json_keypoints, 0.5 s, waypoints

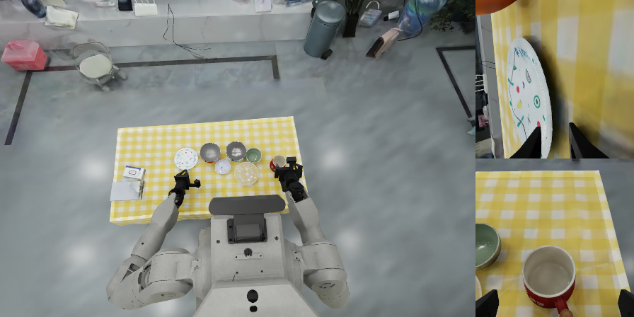R 447 -247 187, 80 0 -59, -1 -100 0, 89. L 486 302 20, 86 -14 -50, -51 -4 -86, 21. Camera 55 29 1361, 35 -2 -94, -5 -100 1
{"right": {"points": [350.5, -247.0, 258.3, 447.4, -192.9, 187.1, 446.8, -302.0, 187.0]}, "left": {"points": [383.2, 319.2, 79.5, 475.7, 301.4, 2.4, 496.3, 303.0, 37.6]}}

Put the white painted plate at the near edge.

{"right": {"points": [350.5, -249.0, 259.3, 447.4, -194.9, 188.1, 446.8, -304.0, 188.0]}, "left": {"points": [405.4, 319.9, 73.2, 498.5, 302.1, -3.3, 519.2, 303.7, 33.0]}}
